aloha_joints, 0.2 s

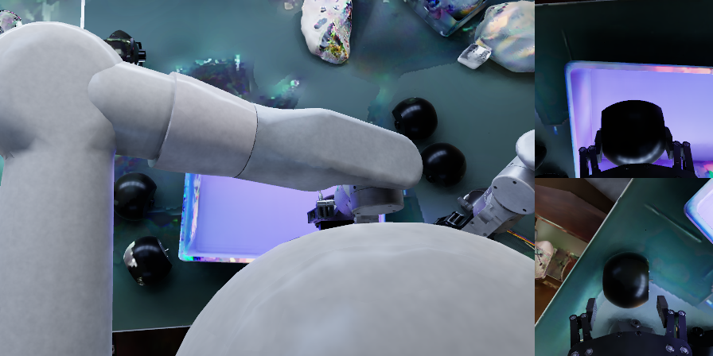R joints 100 79 -132 -126 -4 7 70, 195 -285 100, -23 1 -97, 75 63 -17, 71. L joints -96 -5 115 -97 -8 8 -62, 254 -85 121, -1 0 -100, -1 100 0, 68. Camera 110 44 899, 27 -1 -96, -5 -100 0
[-1.683, -0.096, 2.016, -1.692, -0.141, 0.134, -1.088, 0.96, 1.739, 1.380, -2.306, -2.194, -0.077, 0.129, 1.229, 1.00]

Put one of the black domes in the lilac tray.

[-1.681, -0.113, 2.016, -1.681, -0.135, 0.122, -1.088, 0.38, 1.725, 1.389, -2.312, -2.192, -0.086, 0.124, 1.214, 1.00]
